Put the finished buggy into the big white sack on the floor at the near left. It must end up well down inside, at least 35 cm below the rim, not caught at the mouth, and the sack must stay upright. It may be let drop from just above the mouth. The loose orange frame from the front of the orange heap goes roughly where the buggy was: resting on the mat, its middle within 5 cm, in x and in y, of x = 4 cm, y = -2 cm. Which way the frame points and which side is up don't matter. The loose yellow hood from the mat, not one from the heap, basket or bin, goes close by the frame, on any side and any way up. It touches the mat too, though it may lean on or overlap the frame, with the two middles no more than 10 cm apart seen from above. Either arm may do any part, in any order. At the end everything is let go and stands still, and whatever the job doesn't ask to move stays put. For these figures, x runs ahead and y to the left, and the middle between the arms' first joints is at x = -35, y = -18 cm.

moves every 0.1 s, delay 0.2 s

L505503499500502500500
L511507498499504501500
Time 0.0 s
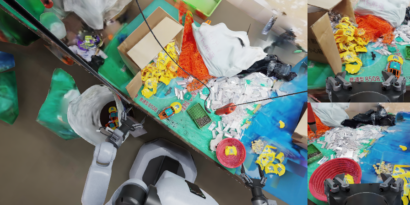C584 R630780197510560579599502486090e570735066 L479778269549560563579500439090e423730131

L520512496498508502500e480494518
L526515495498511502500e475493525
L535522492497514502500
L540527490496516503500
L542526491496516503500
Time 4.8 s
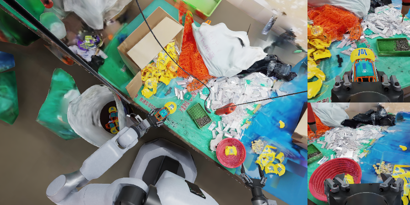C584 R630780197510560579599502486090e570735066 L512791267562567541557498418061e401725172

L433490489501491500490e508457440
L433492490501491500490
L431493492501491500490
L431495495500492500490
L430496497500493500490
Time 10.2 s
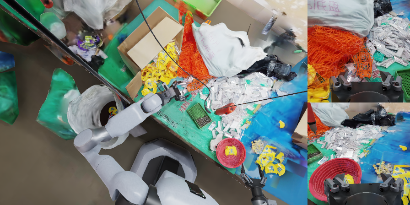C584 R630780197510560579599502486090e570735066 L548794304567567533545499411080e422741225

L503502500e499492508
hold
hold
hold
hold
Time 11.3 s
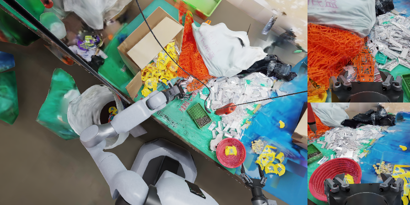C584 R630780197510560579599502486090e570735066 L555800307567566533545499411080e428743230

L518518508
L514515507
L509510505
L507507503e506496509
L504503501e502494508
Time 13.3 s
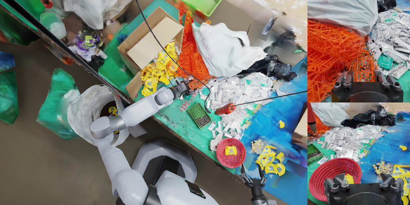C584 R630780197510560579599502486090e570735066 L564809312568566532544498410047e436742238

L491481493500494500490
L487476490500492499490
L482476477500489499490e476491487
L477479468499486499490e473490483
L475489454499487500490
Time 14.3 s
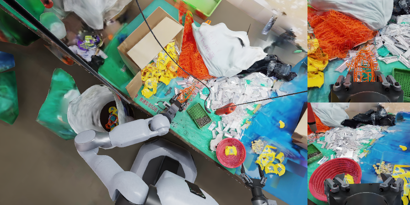C584 R630780197510560579599502486090e570735066 L542799288548566557577499436047e419740221

L478512455498490500490
L485521463498493499490
L489524478499496500490
L493525485
L496517494
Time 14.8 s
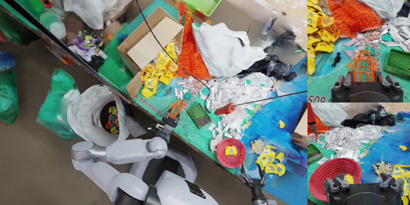C584 R630780197510560579599502486090e570735066 L531804271538566564587499450047e415742211

L498511496
L501504498
L501502498
L502501498
L501501498
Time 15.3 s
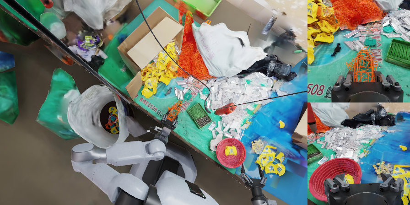C584 R630780197510560579599502486090e570735066 L529810269537567564587499451047e414742208

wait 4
L501500499500500499540
L501499499500500499540
L500499499500500500540
L499498499500500500521
L498493497500500500506
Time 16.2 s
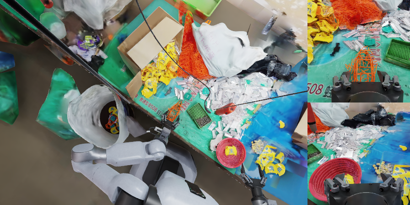C584 R630780197510560579599502486090e570735066 L530810269538567564587498450077e414742208

L497489496
L494478491
L490470486
L474472496500494500500
L459479508500488500500e481475493
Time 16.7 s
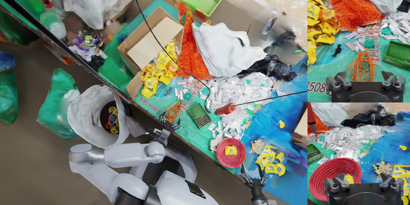C584 R630780197510560579599502486090e570735066 L528804266538567564587499451090e412739208

L448491522501484500500e482475491
L445500529501483500500
L444505532501483501500
L447504531502484501500
L457503525501487500500e493489495
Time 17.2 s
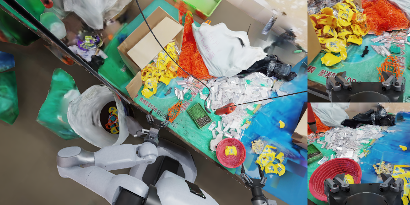C584 R630780197510560579599502486090e570735066 L506799273522566571596497472090e404728206

L465503520501489501500e495494494
L476502514501492500500
L485501509500495500500
L492500505
L497499503
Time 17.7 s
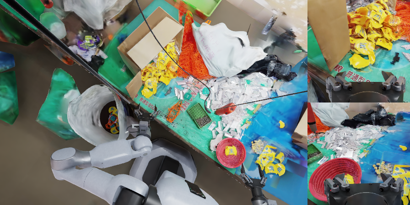C584 R630780197510560579599502486090e570735066 L488800282508566575600498491090e401723205

hold
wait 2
L500503506
L500507510
L501512517501501500500
L502515520
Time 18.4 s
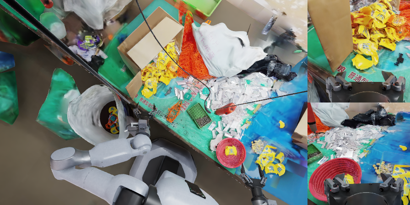C584 R630780197510560579599502486090e570735066 L487801284507566575600498492090e401723205

L501518523
L501518524500501500500
L500516521
L500513518
L501509511
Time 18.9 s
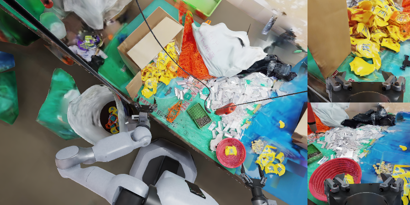C584 R630780197510560579599502486090e570735066 L488809295509565575600498490090e404729206

L501506507
L501503503
L502501501
L502499500
hold
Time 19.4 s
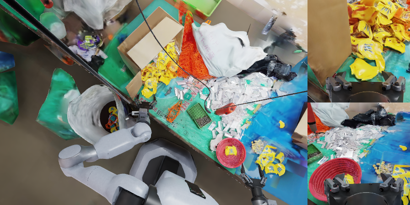C584 R630780197510560579599502486090e570735066 L487813299508565575600498491090e406732206

hold
L502500501500501500460
L502500501500501500460
L501500501500501500460
L500501501500500500460
L500501501500500500460
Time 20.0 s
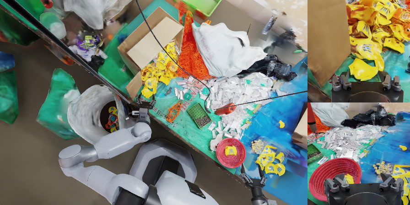C584 R630780197510560579599502486090e570735066 L488812299509565575599498490073e406731206

L500501500500500500460
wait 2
L502497497500503500490
L504493495500506500490
L508489490500510501490
L511486488500513500490
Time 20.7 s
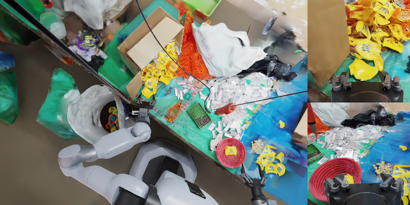C584 R630780197510560579599502486090e570735066 L488812299511565575599498487073e405729207

L519490482500517500490
L524494479500519500490
L528499475500521500490
L528500475500522501490
L525502477500519501490e498490502
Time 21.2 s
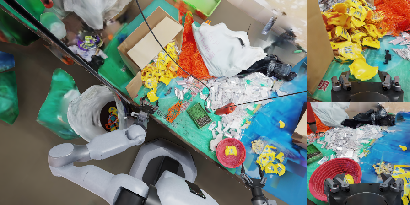C584 R630780197510560579599502486090e570735066 L498807291532565569592498460073e401717210

L523502480500517501490e499496500
L519508484500512500490
L514513488500507500490
L508514492
L505509497
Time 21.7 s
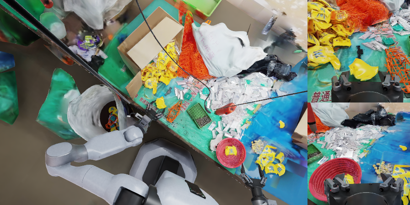C584 R630780197510560579599502486090e570735066 L510809281550565557576499435073e400714211

L502503500
hold
hold
hold
L501499500500500500514
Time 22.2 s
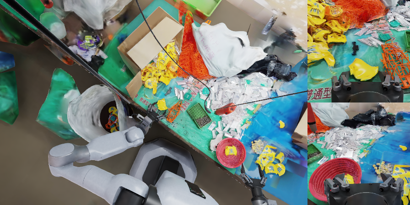C584 R630780197510560579599502486090e570735066 L512813279550565556575499434073e401718210

L500499499500500500512
L500499499500500500510
L500498499
L497495498
L495493496
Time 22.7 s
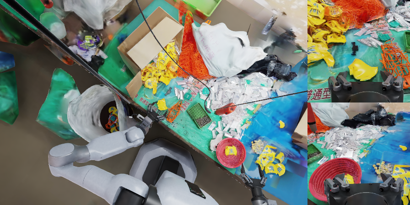C584 R630780197510560579599502486090e570735066 L512812279551565556575499434083e401717210

L492485492
L490479487
L487472483
L485468479
L487471480
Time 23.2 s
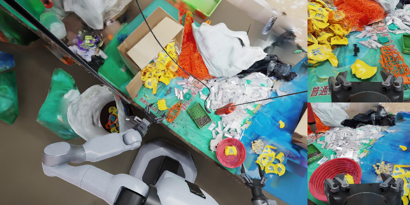C584 R630780197510560579599502486090e570735066 L508805276550565557576499435083e399705214

L490476481
L492485486
L494490490
L496496494
L499499497
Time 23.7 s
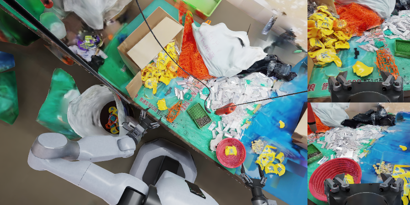C584 R630780197510560579599502486090e570735066 L503793269551565557575499434083e402681224

hold
hold
hold
hold
hold
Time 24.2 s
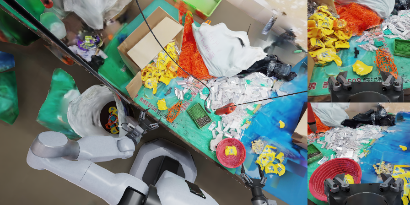C584 R630780197510560579599502486090e570735066 L502792268551565556575499434083e403678226

hold
hold
hold
hold
hold
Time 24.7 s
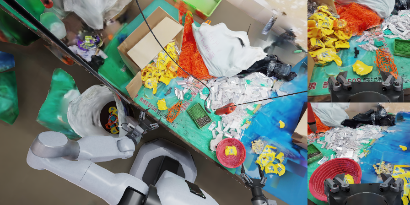C584 R630780197510560579599502486090e570735066 L502792268551565556575499434083e403678226

hold
hold
hold
hold
hold
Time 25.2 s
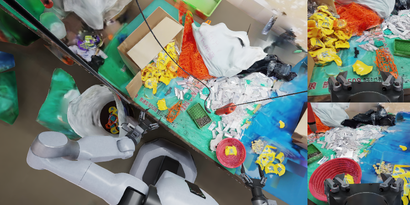C584 R630780197510560579599502486090e570735066 L502792268551565556575499434083e403678226

done
